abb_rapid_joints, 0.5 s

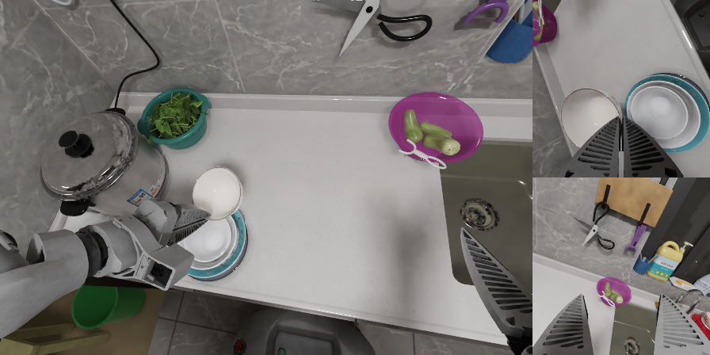R joints -70 13 -26 -168 -103 -61 69, 455 -242 369, 92 -8 -37, 6 -93 35, 118. L joints 44 88 18 -141 11 28 -55, 477 235 184, 47 -17 -87, -78 38 -50, 3. Camera 357 1 694, 39 20 -90, 16 -98 -15
T_ROB_R: MoveAbsJ [-69.9,12.6,-25.7,-167.5,-102.9,-61.4,69.5], vmax, fine, tool0;
T_ROB_R: g_MoveTo 118.3;
T_ROB_L: MoveAbsJ [44.0,88.1,17.6,-141.5,10.6,28.0,-55.1], vmax, fine, tool0;
T_ROB_L: g_MoveTo 3.1;

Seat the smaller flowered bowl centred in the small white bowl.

T_ROB_L: MoveAbsJ [65.4,86.7,-5.6,-138.1,9.8,23.1,-69.5], vmax, fine, tool0;
T_ROB_L: g_MoveTo 0.0;
